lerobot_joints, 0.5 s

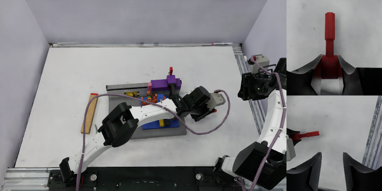R joints -28 74 76 -60 -25 -31, 279 -398 230, 62 14 -77, 18 -98 -3, 38. L joints -64 142 119 -20 5 6, 273 -267 57, 25 -70 -67, -95 -32 -2, 25. Camera -168 9 954, 52 0 -86, -1 -100 0
{"right_j1.pos": -28.0, "right_j2.pos": 74.0, "right_j3.pos": 76.4, "right_j4.pos": -60.4, "right_j5.pos": -24.5, "right_j6.pos": -31.4, "right_grip.pos": 43, "left_j1.pos": -64.2, "left_j2.pos": 142.0, "left_j3.pos": 119.5, "left_j4.pos": -19.8, "left_j5.pos": 5.1, "left_j6.pos": 6.3, "left_grip.pos": 28}

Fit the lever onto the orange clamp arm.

{"right_j1.pos": -28.2, "right_j2.pos": 74.1, "right_j3.pos": 77.3, "right_j4.pos": -60.7, "right_j5.pos": -24.5, "right_j6.pos": -32.5, "right_grip.pos": 42, "left_j1.pos": -64.2, "left_j2.pos": 142.0, "left_j3.pos": 119.5, "left_j4.pos": -19.4, "left_j5.pos": 5.1, "left_j6.pos": 6.3, "left_grip.pos": 0}
